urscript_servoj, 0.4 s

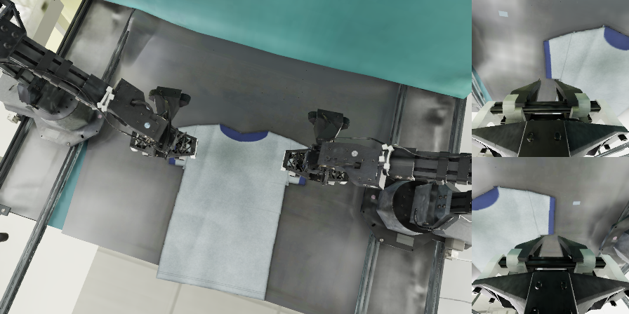R joints -1 -4 43 -3 54 88, 14 -205 69, 4 -6 -100, 6 -100 6, 31. L joints -7 7 31 1 58 -108, -39 159 67, 2 9 -100, 18 -98 -9, 31. Camera -167 -59 804, 22 6 -97, 29 -96 1
servoj([-0.0088, -0.0767, 0.7508, -0.0445, 0.9450, 1.5274]) # right
rq_move(153) # right
servoj([-0.1264, 0.1180, 0.5483, 0.0182, 1.0036, -1.8916]) # left
rq_move(153) # left

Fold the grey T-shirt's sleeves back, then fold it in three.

servoj([-0.0539, -0.0503, 0.7562, -0.0288, 0.9389, 1.5246]) # right
rq_move(149) # right
servoj([-0.0729, 0.1147, 0.5862, -0.0051, 0.9846, -1.8791]) # left
rq_move(152) # left
